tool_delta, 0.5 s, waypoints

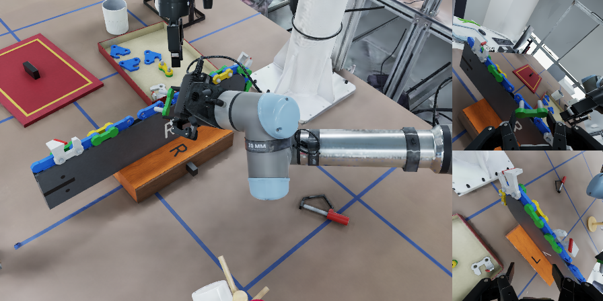R -79 695 906, 8 91 -41, -1 -41 -91, 76. L -77 662 715, -67 47 57, 22 -61 76, 64. Camera 904, 5 75 66, 100 -7 0

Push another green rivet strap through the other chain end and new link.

R478450534528483547499 L506460524496489555460
